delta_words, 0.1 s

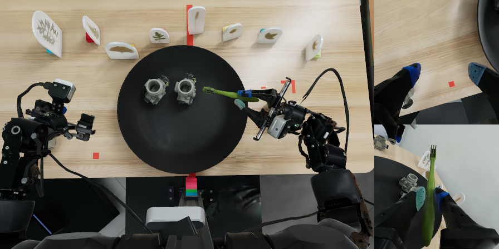R 114 649 140, -93 -3 37, 32 -56 77, 13. L -290 722 111, 12 93 34, 95 -1 -30, 72. Camera 850, -1 99 12, 100 1 0

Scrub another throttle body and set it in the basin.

R right 0 close 13 L left 59 down 10 near 29 tipnear 1 ccw 6 tipleft 1 open 1
